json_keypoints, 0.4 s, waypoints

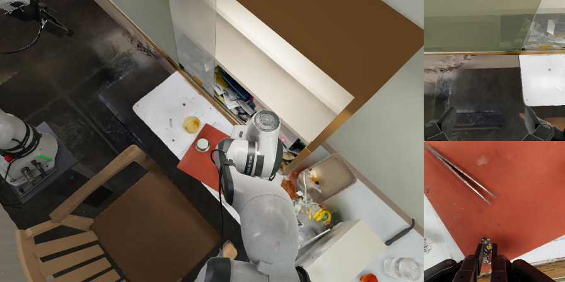R 570 -102 37, 0 0 -100, 22 97 0, 16. L 350 527 390, 46 -1 -89, -3 -100 0, 89. Camera 246 -229 1116, 23 24 -94, 73 -68 0
{"right": {"points": [569.5, -101.3, 156.6, 566.0, -119.2, 36.6, 574.0, -84.1, 36.6]}, "left": {"points": [294.2, 528.5, 496.4, 348.3, 472.8, 389.9, 351.1, 581.9, 390.1]}}

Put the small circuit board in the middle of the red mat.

{"right": {"points": [566.6, -102.9, 160.1, 563.8, -113.3, 40.1, 568.4, -93.5, 40.0]}}
